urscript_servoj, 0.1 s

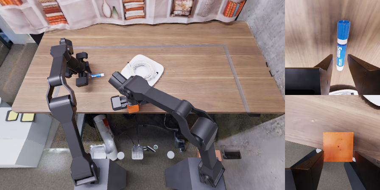R joints 49 119 100 -59 9 35, 312 73 80, 25 6 -97, 23 -97 -1, 48. L joints 14 141 128 -68 19 -82, 512 320 47, 22 -28 -93, 97 10 20, 23. Camera -23 29 775, 48 -1 -88, -1 -100 0
servoj([0.8616, 2.0781, 1.7442, -1.0241, 0.1491, 0.6161]) # right
rq_move(114) # right
servoj([0.2430, 2.4577, 2.2302, -1.1817, 0.3314, -1.4282]) # left
rq_move(186) # left

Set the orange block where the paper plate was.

servoj([0.8605, 2.0819, 1.7341, -1.0110, 0.1483, 0.6149]) # right
rq_move(22) # right
rq_move(187) # left
